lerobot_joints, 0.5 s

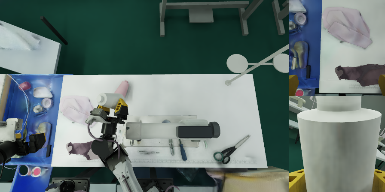R joints 37 86 53 37 45 -29, 415 -60 312, 99 -13 4, -14 -89 44, 65. L joints 14 79 98 -85 7 10, 276 276 300, 43 -2 -90, 3 -100 3, 94. Camera 296 -202 928, 22 3 -98, 0 -100 -3
{"right_j1.pos": 37.5, "right_j2.pos": 86.3, "right_j3.pos": 53.0, "right_j4.pos": 37.2, "right_j5.pos": 45.2, "right_j6.pos": -29.0, "right_grip.pos": 70, "left_j1.pos": 13.6, "left_j2.pos": 78.7, "left_j3.pos": 98.1, "left_j4.pos": -84.8, "left_j5.pos": 7.1, "left_j6.pos": 10.0, "left_grip.pos": 100}

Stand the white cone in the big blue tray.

{"right_j1.pos": 44.0, "right_j2.pos": 95.1, "right_j3.pos": 52.1, "right_j4.pos": 53.5, "right_j5.pos": 43.2, "right_j6.pos": -37.2, "right_grip.pos": 26, "left_j1.pos": 10.0, "left_j2.pos": 88.3, "left_j3.pos": 109.5, "left_j4.pos": -88.5, "left_j5.pos": 15.4, "left_j6.pos": 1.1, "left_grip.pos": 100}
